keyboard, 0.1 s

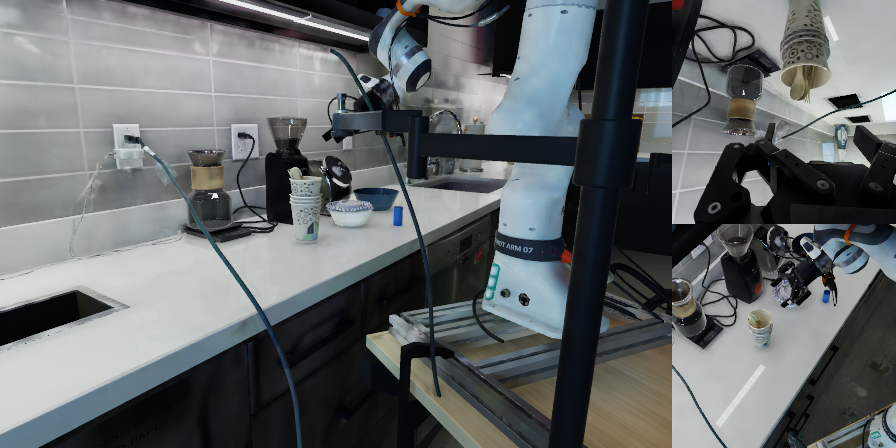R -19 53 1205, -76 59 -27, 33 0 -94, 88. Camera 330, 0 23 97, 100 0 0

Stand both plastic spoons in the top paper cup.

-
